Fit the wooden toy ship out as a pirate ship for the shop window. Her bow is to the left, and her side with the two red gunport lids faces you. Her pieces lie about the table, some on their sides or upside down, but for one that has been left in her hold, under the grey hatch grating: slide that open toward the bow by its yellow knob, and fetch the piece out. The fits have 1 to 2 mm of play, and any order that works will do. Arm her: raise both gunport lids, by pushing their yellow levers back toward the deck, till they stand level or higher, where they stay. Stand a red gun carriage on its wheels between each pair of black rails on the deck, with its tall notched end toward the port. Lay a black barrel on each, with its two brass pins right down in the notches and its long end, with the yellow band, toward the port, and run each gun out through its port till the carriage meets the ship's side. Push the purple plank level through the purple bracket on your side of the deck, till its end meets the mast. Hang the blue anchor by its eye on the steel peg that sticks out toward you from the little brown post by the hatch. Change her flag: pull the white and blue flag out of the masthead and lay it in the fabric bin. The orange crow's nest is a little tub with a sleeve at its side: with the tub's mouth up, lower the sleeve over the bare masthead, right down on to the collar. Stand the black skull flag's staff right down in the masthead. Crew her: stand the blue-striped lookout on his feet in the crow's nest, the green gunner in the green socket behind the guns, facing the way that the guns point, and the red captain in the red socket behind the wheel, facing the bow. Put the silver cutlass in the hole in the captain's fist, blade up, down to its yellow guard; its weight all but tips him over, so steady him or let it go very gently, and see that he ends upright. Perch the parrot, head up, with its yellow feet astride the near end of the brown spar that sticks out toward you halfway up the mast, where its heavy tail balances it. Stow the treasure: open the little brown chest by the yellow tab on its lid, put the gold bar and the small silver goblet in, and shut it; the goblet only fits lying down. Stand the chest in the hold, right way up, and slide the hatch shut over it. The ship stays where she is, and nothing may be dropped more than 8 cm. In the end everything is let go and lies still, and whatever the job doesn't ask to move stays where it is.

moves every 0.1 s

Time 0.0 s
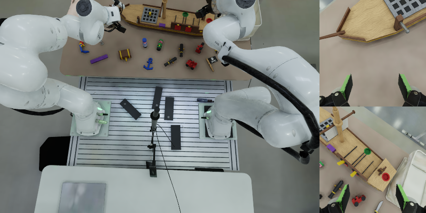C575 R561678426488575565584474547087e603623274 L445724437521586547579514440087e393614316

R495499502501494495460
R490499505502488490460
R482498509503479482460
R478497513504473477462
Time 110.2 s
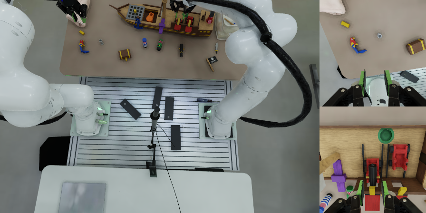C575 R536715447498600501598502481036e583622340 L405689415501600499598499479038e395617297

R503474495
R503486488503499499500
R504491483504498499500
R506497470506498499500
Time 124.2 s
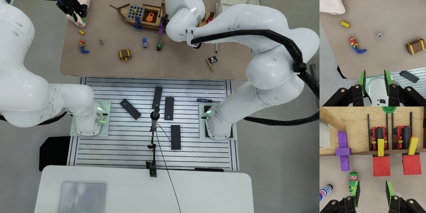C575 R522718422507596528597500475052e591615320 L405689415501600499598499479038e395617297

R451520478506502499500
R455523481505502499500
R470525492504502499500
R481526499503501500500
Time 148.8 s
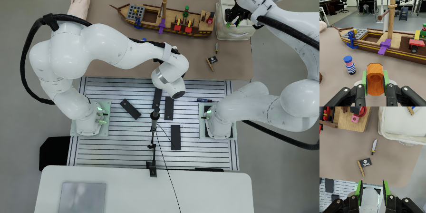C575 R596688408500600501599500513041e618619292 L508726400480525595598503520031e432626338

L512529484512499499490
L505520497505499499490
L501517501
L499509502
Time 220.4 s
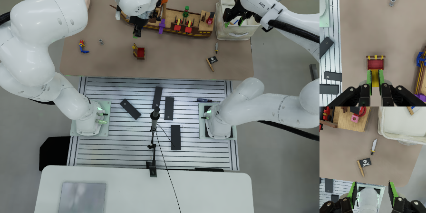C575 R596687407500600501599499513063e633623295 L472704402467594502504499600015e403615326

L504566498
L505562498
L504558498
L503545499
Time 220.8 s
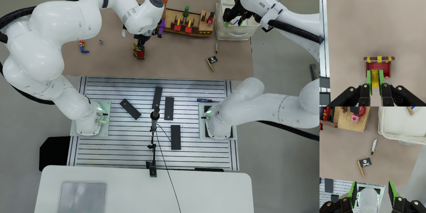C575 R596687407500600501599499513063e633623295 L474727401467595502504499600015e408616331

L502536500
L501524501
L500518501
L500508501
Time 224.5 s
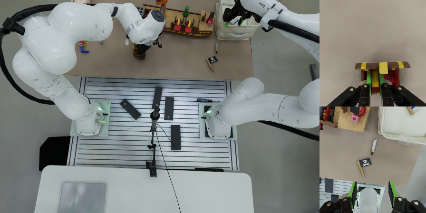C575 R596687407500600501599499513063e633623295 L474747401465594502506500600019e415619338

L501501501500500500506
hold
L503487499
L505476499
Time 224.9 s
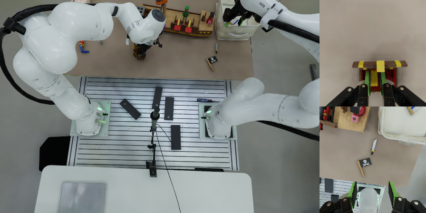C575 R596687407500600501599499513063e633623295 L475745402465594503505499600021e415619337

L505460498
L503454498
L496450501
L489449502499500502500
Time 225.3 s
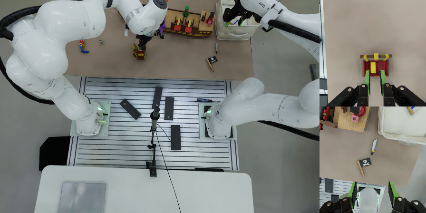C575 R596687407500600501599499513063e633623295 L475726402465594503505499600021e410616332

L473461507500502506500
L463473512501503510500
L449491518502505514500
L441498521502506517500
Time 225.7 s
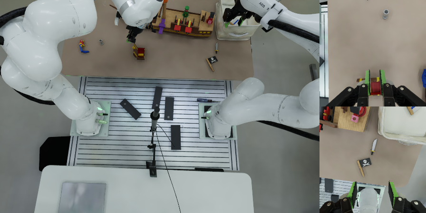C575 R596687407500600501599499513063e633623295 L457717409450586507511498599021e406615330

L436506521503506518500
L438511521502506517500
L442519519502505516500
L446524520501504515500
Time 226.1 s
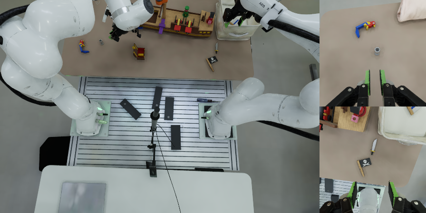C575 R596687407500600501599499513063e633623295 L434721417433573513518499598021e405615331

L459529515501503510500
L469528511501502506500
L481521505
L489517502
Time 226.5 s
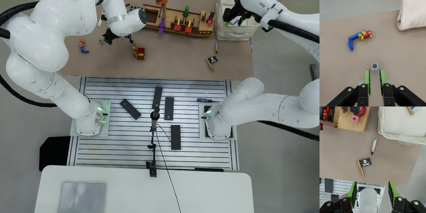C575 R596687407500600501599499513063e633623295 L420733422426565516521500598021e407617336

L497508501
L499502500
hold
hold
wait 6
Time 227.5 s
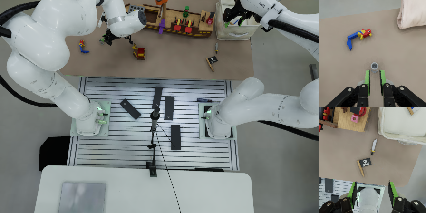C575 R596687407500600501599499513063e633623295 L419734422426565517521500598021e408617337

L495506500499502502524
L490513500499505503524
L487518502500504502521
L488519504501501500512
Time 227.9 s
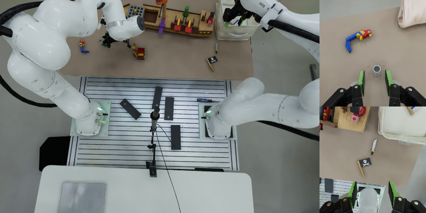C575 R596687407500600501599499513063e633623295 L415739422425563519526501597043e408617338

L490514506
L492513505
L495510503
L496507502
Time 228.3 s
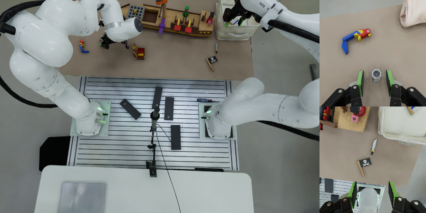C575 R596687407500600501599499513063e633623295 L413743423425563519525501597045e409618340

L498504502
L499502502
L500501502
L500501502
L500501502
L500501502
L500501502
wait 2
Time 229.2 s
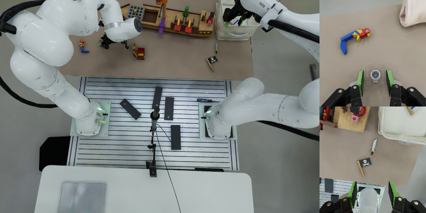C575 R596687407500600501599499513063e633623295 L412744423425563519525501597045e409618341

hold
hold
L500500500500500500460
L500501500500500500460
L500501500500500500460
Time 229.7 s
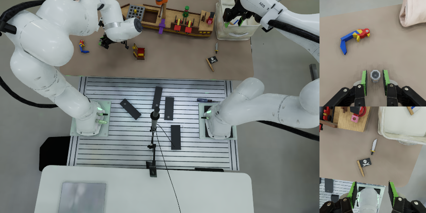C575 R596687407500600501599499513063e633623295 L412744423425563519525501597032e409618341

L500500500500500500468
L500500500500500500477
L500500500500500500482
L501488499499500500482
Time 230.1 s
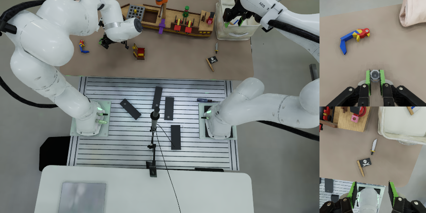C575 R596687407500600501599499513063e633623295 L412744423425563519526501597018e409618340

L501476499499500500482
L510465494493505501490
L519464489488509502490
L533459482481514503490
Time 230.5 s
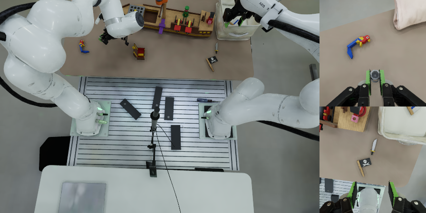C575 R596687407500600501599499513063e633623295 L416733422425564519533510594018e405616335

L540452480476518504490
L543447478474518503490
L541449478474518504490
L541452480473520504490
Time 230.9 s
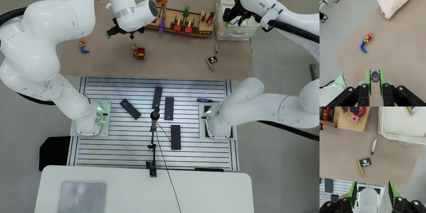C575 R596687407500600501599499513063e633623295 L435710412427566516558547567018e405615329

L543451480472522503490
L541454481470523503490
L538459484468524503490
L534469487469525503490
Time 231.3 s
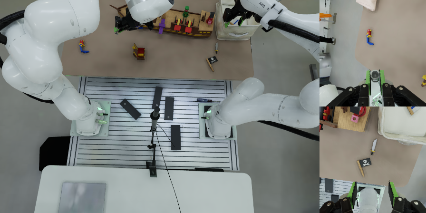C575 R596687407500600501599499513063e633623295 L451692405429569513570569516018e409616329

L531475489470525503490
L524484492470525502490
L521489495470525502490
L517496499470526501490
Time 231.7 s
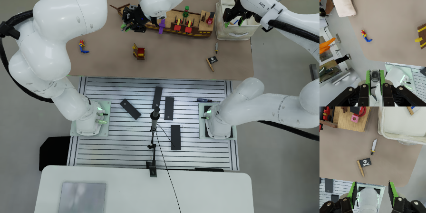C575 R596687407500600501599499513063e633623295 L461686402431572509563566458018e414618333

L517498498470527501490
L515499498471526501490
L515498498471527501490
L515499498472527500490
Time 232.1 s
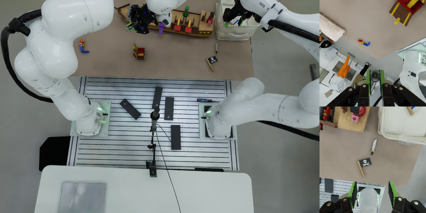C575 R596687407500600501599499513063e633623295 L468686401432574505534538414018e419620336

L515499499472526499490
L513506500476522499490
L512513501480519500490
L510535501486515500490
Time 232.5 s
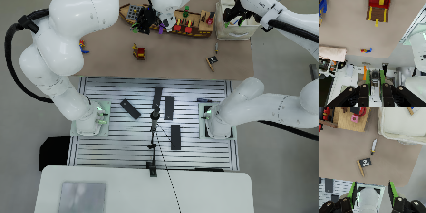C575 R596687407500600501599499513063e633623295 L473690402434575502504507400018e423622339

L508551503490510499490
L504565505494505499490
L503567506497502499490
L504563504
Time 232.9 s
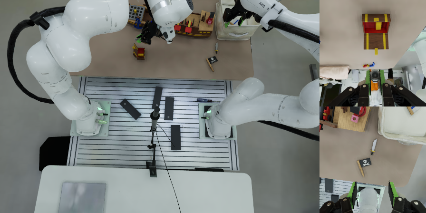C575 R596687407500600501599499513063e633623295 L475716404434575501497499400018e427625343

L503560503
L502547504
L501539503
L501525501
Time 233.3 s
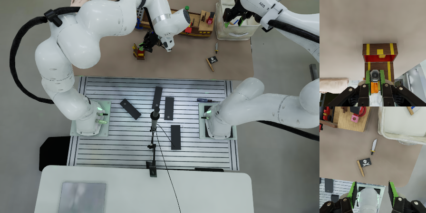C575 R596687407500600501599499513063e633623295 L476736405435576501497499400018e432629348

L500519499
L500508500
L500502500
hold
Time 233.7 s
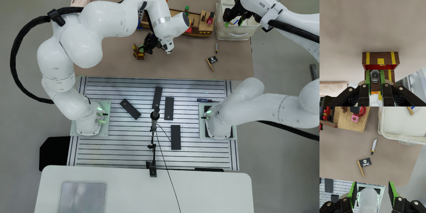C575 R596687407500600501599499513063e633623295 L476739405435576501497499400018e433630349

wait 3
L499502498500501498490
L499505497500502496490
L499508498500501496490
L499508499
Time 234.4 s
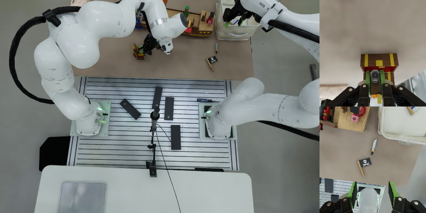C575 R596687407500600501599499513063e633623295 L475740405438578503495499400018e431629348

L501509500
L501509499
L501506500
L501502500
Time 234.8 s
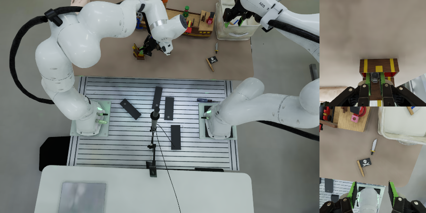C575 R596687407500600501599499513063e633623295 L475743404438578502495499400018e432629349

L501501501
hold
L500501501500500500514
L500501501500500500505
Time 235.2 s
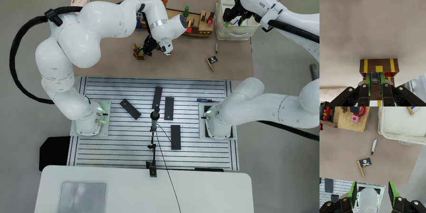C575 R596687407500600501599499513063e633623295 L475743404438578502495499400022e432629349

L500501501500500500505
L501500500
L506490500
L511479500
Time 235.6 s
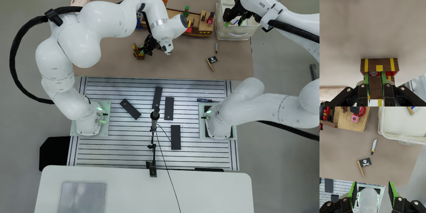C575 R596687407500600501599499513063e633623295 L477741405438578503495499400023e431629348

L512472498500500499500
L510472497500500497500
L499479497499500490500
L491483498498500484500
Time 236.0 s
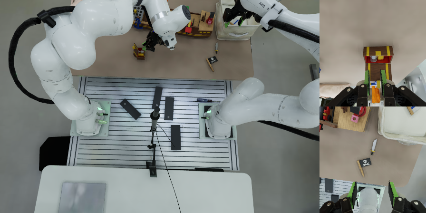C575 R596687407500600501599499513063e633623295 L480731405445584502495499400023e426625344

L483485498499500477500
L482484497499500475500
L484487495499501475500
L484491496499500475500
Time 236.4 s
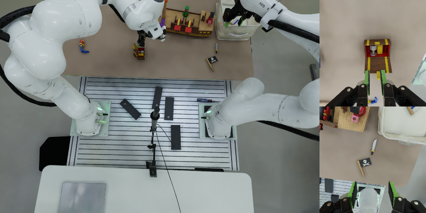C575 R596687407500600501599499513063e633623295 L475725405473596501495500400023e409616332

L485495497499500475500
L484496497499500475500
L485498497499500474500
L486499497499501474500
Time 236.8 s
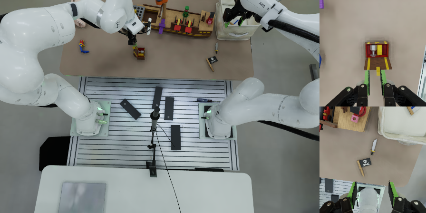C575 R596687407500600501599499513063e633623295 L469723405514599499495500400023e391614318

L485499496499501474500
L487498496498500475500
L487497496498500474500
L488496497499501474500
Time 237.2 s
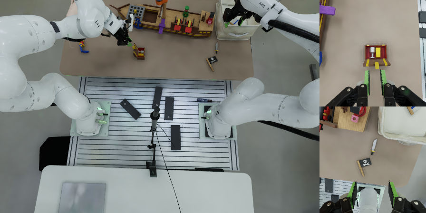C575 R596687407500600501599499513063e633623295 L463721404548588497495499400023e378615312

L487495497500501474500
L487494497499500474500
L487492497499500474500e472509498
L488491497499501475500e476509500
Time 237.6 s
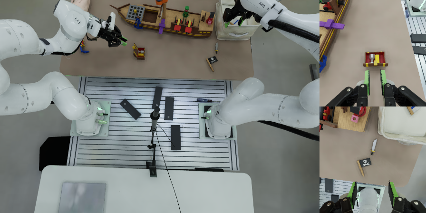C575 R596687407500600501599499513063e633623295 L458719404574568496495500400023e366619311

L489492498499501479500
L491493498499500482500
L500501498500500487500
L507509498500500491500
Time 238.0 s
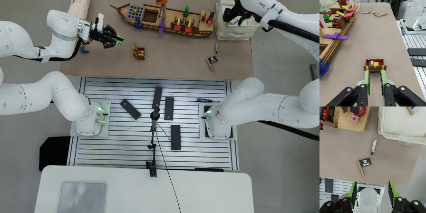C575 R596687407500600501599499513063e633623295 L455717404589545496495500400023e360621313

L512516498500500497500
L512516500
L508508500
L503502500
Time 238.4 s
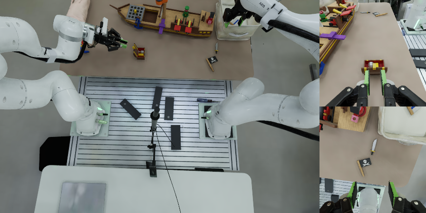C575 R596687407500600501599499513063e633623295 L458722403589545496495500400023e362620319

hold
hold
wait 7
L507506500500500500505
L515513499500499500505
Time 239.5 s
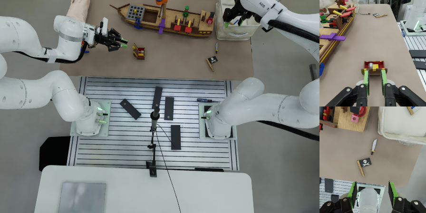C575 R596687407500600501599499513063e633623295 L460723403590544496495500400026e363620320

L518518500
L516517501
L512512503
L510511502
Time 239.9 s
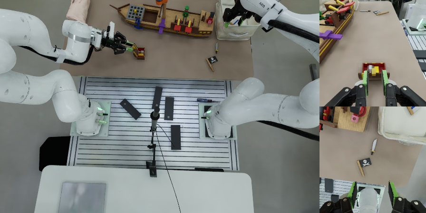C575 R596687407500600501599499513063e633623295 L466729402590544496496500400028e369618327

L508508502
L505505502
L502502502
hold
